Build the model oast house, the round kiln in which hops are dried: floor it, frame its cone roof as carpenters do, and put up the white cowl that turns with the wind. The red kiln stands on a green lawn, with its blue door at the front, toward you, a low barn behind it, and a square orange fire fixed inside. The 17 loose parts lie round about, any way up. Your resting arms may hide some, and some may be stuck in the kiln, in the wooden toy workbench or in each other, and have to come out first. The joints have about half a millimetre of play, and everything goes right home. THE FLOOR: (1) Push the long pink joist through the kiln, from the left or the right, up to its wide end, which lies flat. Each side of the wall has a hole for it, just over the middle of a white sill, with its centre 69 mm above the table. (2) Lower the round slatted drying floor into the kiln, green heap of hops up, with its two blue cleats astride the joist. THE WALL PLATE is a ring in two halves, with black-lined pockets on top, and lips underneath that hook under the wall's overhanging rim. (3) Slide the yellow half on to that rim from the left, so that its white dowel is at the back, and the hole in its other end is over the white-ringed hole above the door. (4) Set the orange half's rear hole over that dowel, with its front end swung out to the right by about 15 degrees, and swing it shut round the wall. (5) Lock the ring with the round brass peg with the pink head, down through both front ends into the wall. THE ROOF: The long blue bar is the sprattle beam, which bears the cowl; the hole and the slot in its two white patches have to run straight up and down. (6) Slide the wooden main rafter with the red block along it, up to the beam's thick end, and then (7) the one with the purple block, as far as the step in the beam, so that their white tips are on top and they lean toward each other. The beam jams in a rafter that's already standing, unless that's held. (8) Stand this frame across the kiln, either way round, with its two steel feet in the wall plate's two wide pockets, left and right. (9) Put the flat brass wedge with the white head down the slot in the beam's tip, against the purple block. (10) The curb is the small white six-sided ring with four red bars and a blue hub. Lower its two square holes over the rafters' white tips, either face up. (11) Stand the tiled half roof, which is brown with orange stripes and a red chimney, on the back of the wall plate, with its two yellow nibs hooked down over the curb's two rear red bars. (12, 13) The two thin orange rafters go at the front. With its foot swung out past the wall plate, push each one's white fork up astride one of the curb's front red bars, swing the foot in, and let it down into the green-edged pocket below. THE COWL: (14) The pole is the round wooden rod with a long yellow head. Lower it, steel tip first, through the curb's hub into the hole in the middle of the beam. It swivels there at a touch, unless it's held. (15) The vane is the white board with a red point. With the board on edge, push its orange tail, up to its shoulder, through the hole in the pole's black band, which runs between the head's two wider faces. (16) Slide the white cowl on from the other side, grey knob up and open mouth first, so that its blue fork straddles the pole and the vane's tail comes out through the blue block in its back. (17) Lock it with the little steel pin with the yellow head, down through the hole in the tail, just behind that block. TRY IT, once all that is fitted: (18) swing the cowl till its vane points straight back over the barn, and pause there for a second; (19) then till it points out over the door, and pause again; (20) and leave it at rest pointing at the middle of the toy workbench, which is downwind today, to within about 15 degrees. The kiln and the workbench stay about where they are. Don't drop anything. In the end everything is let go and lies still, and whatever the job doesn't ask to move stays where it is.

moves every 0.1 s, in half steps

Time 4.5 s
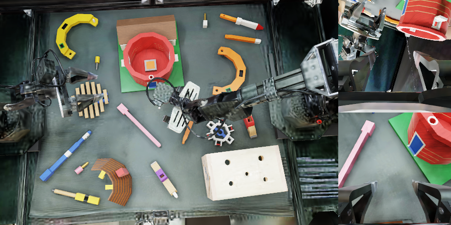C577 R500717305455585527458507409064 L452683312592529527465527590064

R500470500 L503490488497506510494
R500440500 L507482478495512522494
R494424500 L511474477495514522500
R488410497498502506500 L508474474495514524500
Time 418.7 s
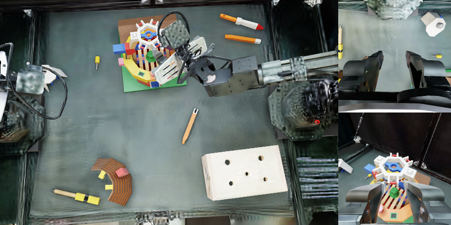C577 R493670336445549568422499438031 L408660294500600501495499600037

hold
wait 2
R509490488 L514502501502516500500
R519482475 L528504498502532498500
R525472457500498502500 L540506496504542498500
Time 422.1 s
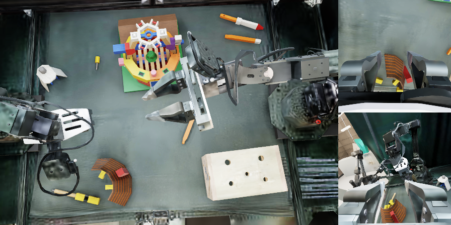C577 R489629280405518474520470407036 L443670281510599513598488518041

R531520458503476486500 L523500479502526496500
R538528460505474482500 L523502477502528496500
R549534457507470478500 L526502473504534496500
R540528466505478484500 L521500477502526496500
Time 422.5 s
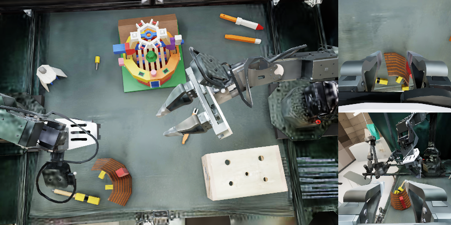C577 R497631273413527459533472410036 L447672277512598513599488499041

R544532473505480480500 L522500473502528498500
R556542473508478474500 L524502471504532498500
R545540477505482476500 L521498477504526496500
R549546485510484475500 L520500473504528496500
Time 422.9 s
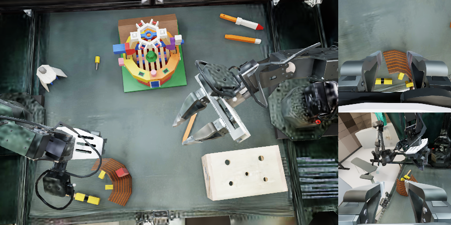C577 R505635269422539451541473413036 L451674273513598514598490482041

R557554489510482469500 L524502471504532496500
R549546493510486475500 L519500475502526496500
R550548501510490473500 L520500473502528496500
R560552504512490467500 L522502469504532496500
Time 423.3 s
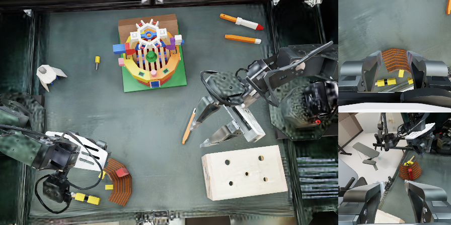C577 R515640268432553449544473414036 L454677269515598515593491464041

R552550505510492471500 L518500473502528496500
R553550511512494471500 L518500471502528496500
R559552516514494467500 L520502467504532496500
R551546515512496469500 L516500473502526496500
